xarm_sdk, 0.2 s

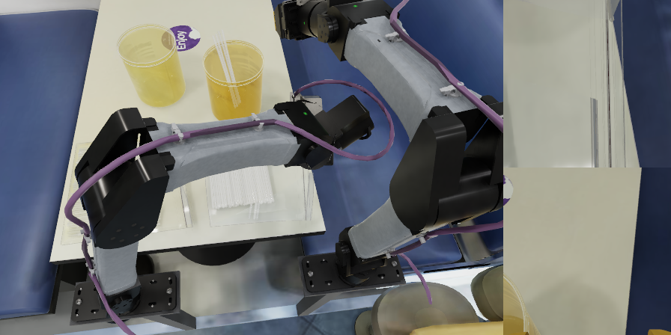R 451 -161 285, 84 16 -51, 19 -98 0, 39. L 239 -156 128, 58 -14 -80, -15 -99 6, 23. Camera -122 -9 696, 49 -6 -87, -12 -99 0
right.set_servo_cartesian([451.1, -160.5, 285.1, 179.7, -59.3, 11.2])
right.set_gripper_position(360)
left.set_servo_cartesian([239.5, -156.1, 128.2, 175.7, -36.3, -6.0])
left.set_gripper_position(213)

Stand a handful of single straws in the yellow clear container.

right.set_servo_cartesian([445.8, -166.9, 289.3, 179.8, -59.3, 10.0])
right.set_gripper_position(369)
left.set_servo_cartesian([222.5, -137.3, 145.1, 180.7, -35.1, -8.0])
left.set_gripper_position(219)
